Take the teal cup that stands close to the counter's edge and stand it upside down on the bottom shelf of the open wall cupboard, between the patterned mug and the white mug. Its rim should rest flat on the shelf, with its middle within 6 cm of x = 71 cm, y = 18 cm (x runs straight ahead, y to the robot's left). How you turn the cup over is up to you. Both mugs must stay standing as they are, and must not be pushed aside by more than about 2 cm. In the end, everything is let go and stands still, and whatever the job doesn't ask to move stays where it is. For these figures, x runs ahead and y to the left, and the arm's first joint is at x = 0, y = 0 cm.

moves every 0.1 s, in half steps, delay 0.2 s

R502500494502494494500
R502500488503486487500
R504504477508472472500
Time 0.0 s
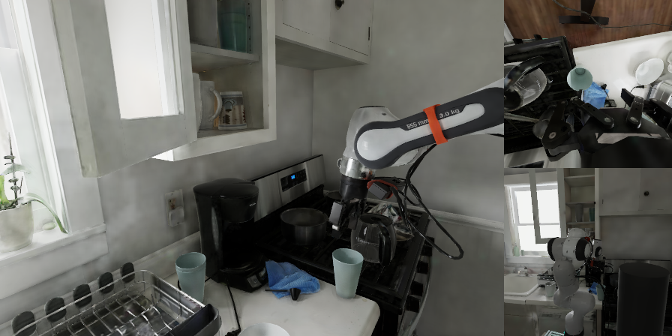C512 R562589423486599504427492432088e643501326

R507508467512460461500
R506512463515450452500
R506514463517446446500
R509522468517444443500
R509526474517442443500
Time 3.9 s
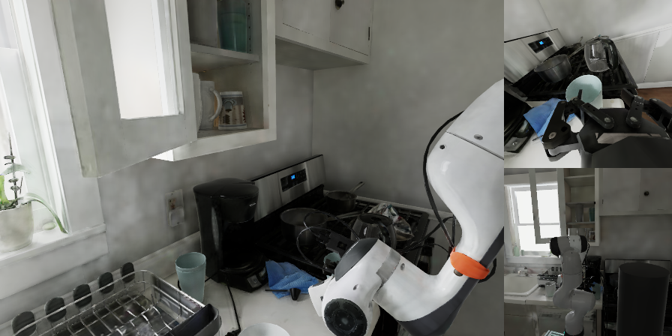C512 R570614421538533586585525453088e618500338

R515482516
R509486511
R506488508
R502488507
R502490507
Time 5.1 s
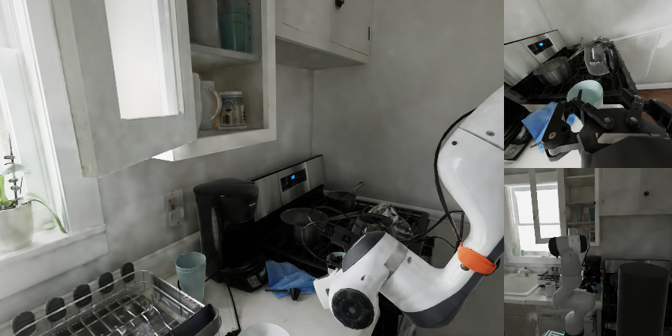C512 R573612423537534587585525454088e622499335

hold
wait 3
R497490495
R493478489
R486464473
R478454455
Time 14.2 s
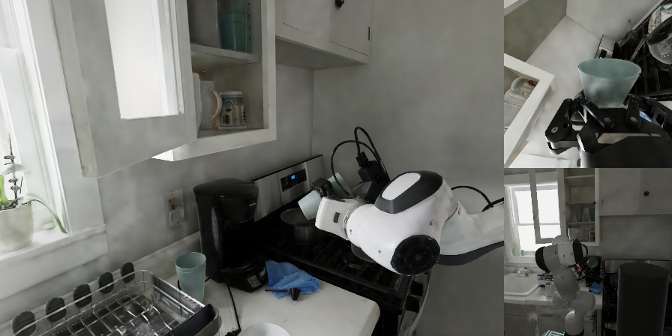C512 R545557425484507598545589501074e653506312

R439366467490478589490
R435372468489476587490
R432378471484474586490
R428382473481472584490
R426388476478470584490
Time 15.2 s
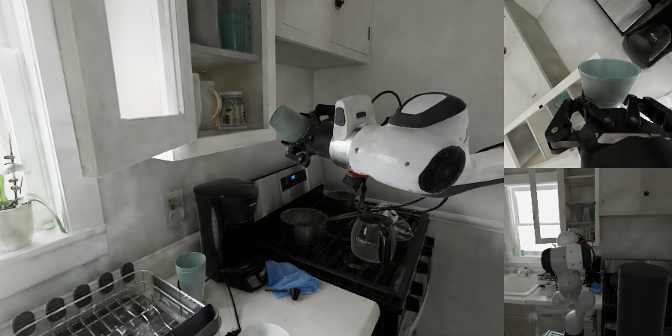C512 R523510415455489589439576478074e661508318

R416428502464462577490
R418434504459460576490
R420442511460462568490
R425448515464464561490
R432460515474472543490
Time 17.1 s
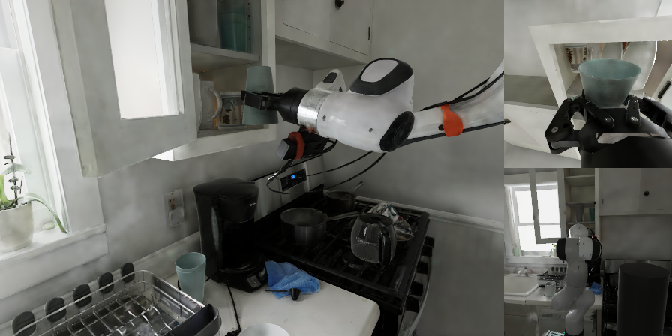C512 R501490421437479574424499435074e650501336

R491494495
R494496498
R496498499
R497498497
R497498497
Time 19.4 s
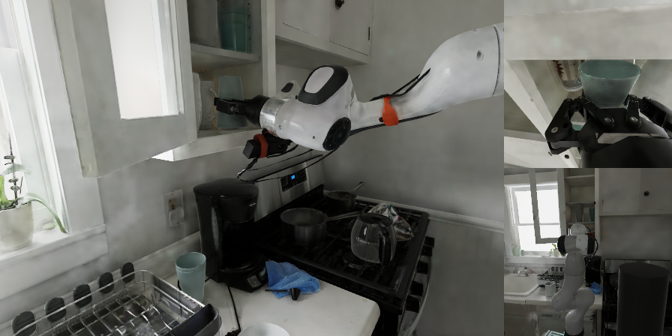C512 R481493442434479572427500432074e624500346

R478510510
R488508505
R494504500
R497500500
hold
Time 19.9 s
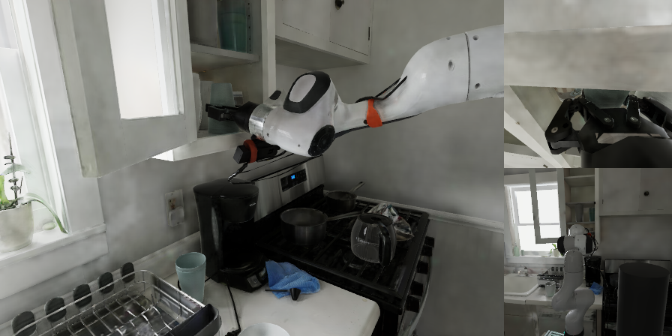C512 R476497446433479571427500432074e617501348

hold
hold
hold
R498500499500500503514
R498500499500500503514
R498500499502500501514
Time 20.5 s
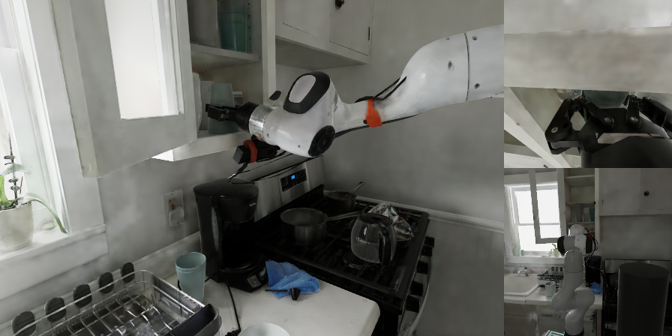C512 R476497446433479571427500431074e617501348

R498500499502500501507
hold
hold
hold
hold
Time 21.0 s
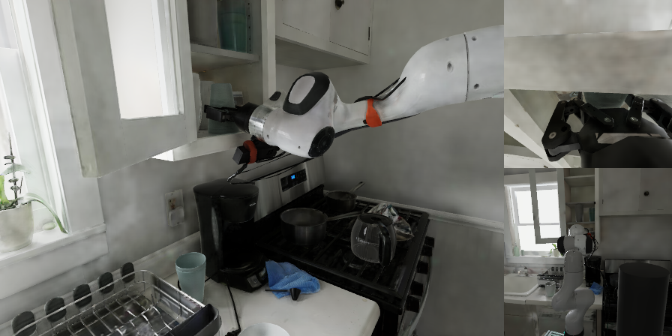C512 R476497446433479571428500431088e617501348

hold
hold
hold
R507498495
R511498491
R525494477
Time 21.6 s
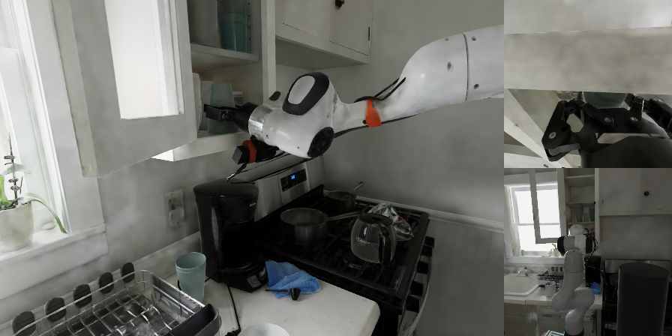C512 R475497446433478571428500431088e617501348

R540490463
R562488440
R583486421
R603488401
R619490388
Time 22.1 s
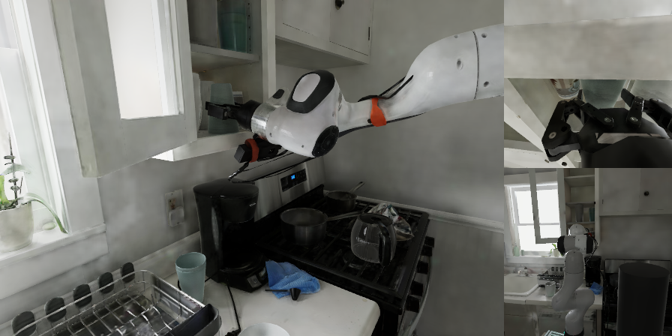C512 R477495443433477570428499431088e620500348

R620496390
R618500395498504496500
R600506417498506496500
R583510437500506494500
R559514461501506496500
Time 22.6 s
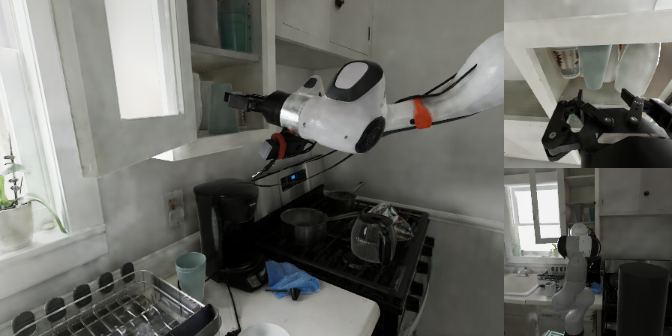C512 R491491427432477569429498430088e640500342

R539514478501506496500
R525514490500506497500
R518512494501506496500
R515510495501504496500
R514508493
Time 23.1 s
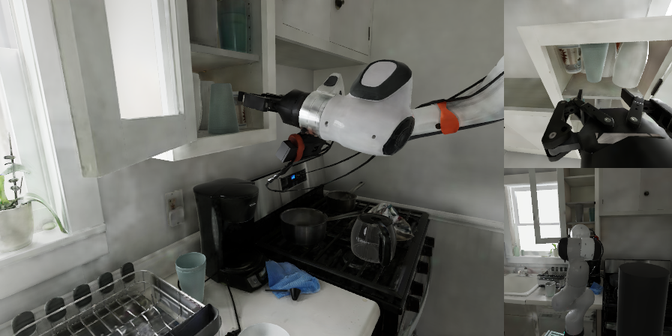C512 R500491420432477570429498430088e650502338

R514506493
R514506493
R514506493
R514506493
R515504495
R512502495
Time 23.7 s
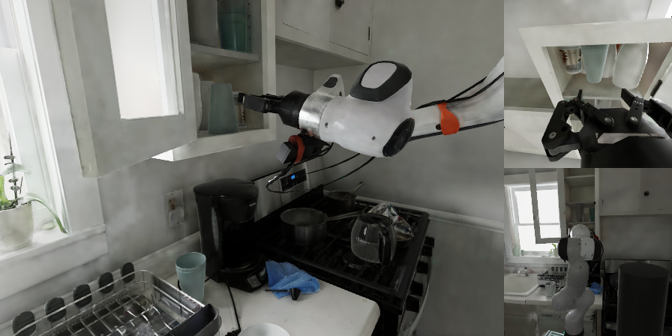C512 R500492420432477570428499430088e651502338

R510500498
R506502500
hold
hold
hold
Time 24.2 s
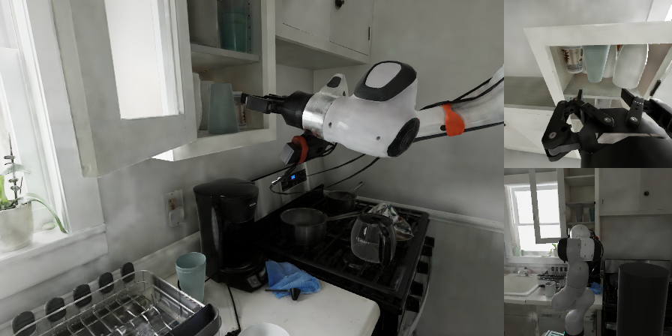C512 R501492419433477570428500431088e652502337

hold
hold
hold
hold
hold
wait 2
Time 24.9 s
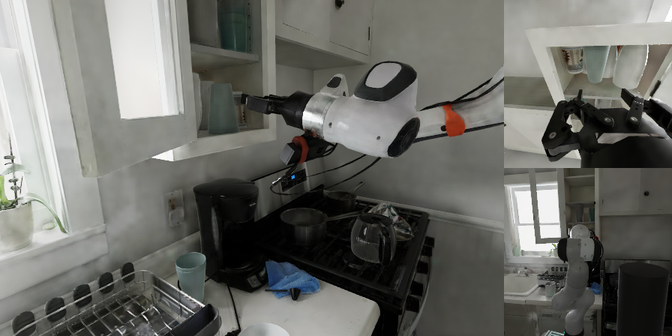C512 R501492419433478571428500431088e652502337

hold
hold
hold
hold
hold
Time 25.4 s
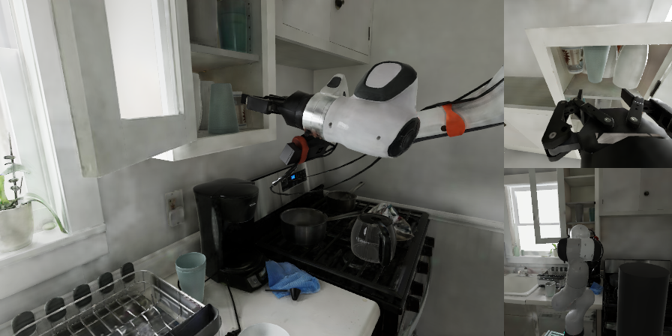C512 R502492419433478571427500431088e652502337

done
